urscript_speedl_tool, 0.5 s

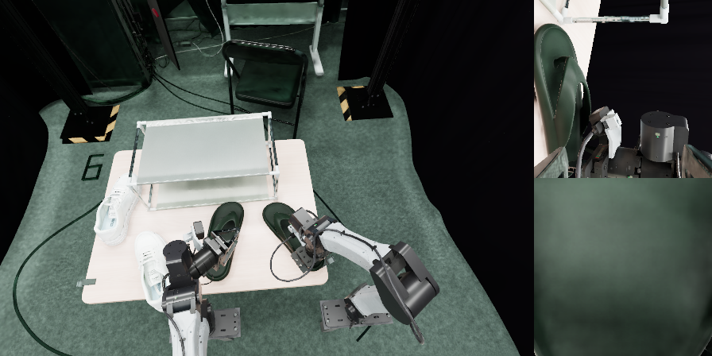R 139 972 273, 1 100 0, 83 -1 56, 87. L -103 814 288, 67 26 69, 21 -97 16, 66. Camera 995, -1 86 51, 100 1 0

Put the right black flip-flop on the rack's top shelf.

speedl(in_tool([-0.018, -0.002, -0.036, -0.01, 0.02, -0.20]), a=5) # right
rq_move(96) # right
speedl(in_tool([0.000, -0.001, 0.000, 0.01, 0.00, -0.01]), a=5) # left
rq_move(85) # left
